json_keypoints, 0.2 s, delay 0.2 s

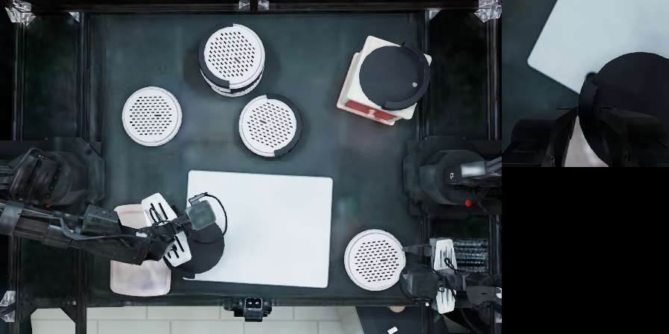R -202 -364 48, -1 40 -92, -100 0 1, 50. L -96 168 75, 11 -16 -98, -89 -45 -2, 17. Camera 2 -5 867, 3 1 -100, 0 -100 -1
{"right": {"points": [-201.4, -412.2, 158.1, -167.2, -364.3, 47.8, -237.2, -364.5, 48.3]}, "left": {"points": [-108.4, 187.6, 192.8, -112.5, 159.9, 74.6, -79.1, 176.6, 75.5]}}

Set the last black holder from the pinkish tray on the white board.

{"right": {"points": [-204.6, -438.1, 152.8, -169.0, -389.8, 43.1, -239.3, -389.6, 43.0]}, "left": {"points": [-95.0, 112.8, 198.5, -92.0, 86.0, 81.1, -74.2, 95.1, 81.2]}}
